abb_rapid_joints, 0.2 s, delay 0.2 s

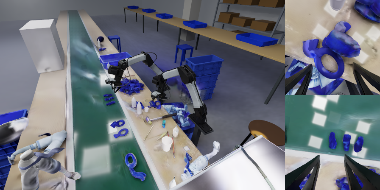R joints 9 132 125 -58 0 1, 540 -223 138, 42 6 -91, 15 -99 1, 57. L joints -69 124 90 -58 -18 -98, 190 -46 29, 28 13 -95, 47 -88 2, 93. Camera 727 929 878, -30 -76 -57, -93 37 -1
T_ROB_R: MoveAbsJ [9.4,131.5,124.5,-58.1,0.5,0.5], vmax, fine, tool0;
T_ROB_R: g_MoveTo 57.2;
T_ROB_L: MoveAbsJ [-69.2,124.3,90.4,-57.5,-17.8,-97.6], vmax, fine, tool0;
T_ROB_L: g_MoveTo 93.4;

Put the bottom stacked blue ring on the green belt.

T_ROB_R: g_MoveTo 58.4;
T_ROB_L: MoveAbsJ [-69.2,124.9,88.4,-56.3,-17.7,-97.5], vmax, fine, tool0;
T_ROB_L: g_MoveTo 93.9;
